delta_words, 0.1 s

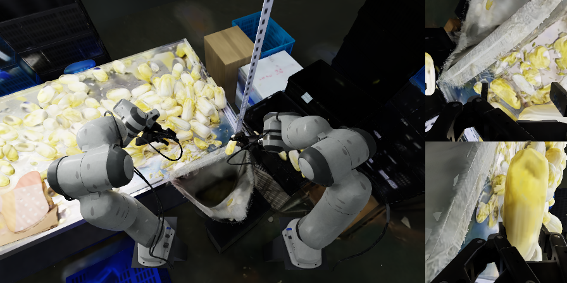R 85 1104 632, -82 48 30, -43 -88 22, 40. L -240 1052 600, 58 81 -12, -80 59 13, 75. Camera 1228, -2 87 50, 100 3 0

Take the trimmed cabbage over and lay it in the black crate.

R right 34 down 1 near 5 tipnear 2 cw 2 tipright 2 close 40 L left 22 down 2 near 5 tipaway 1 ccw 1 tipleft 3 close 1
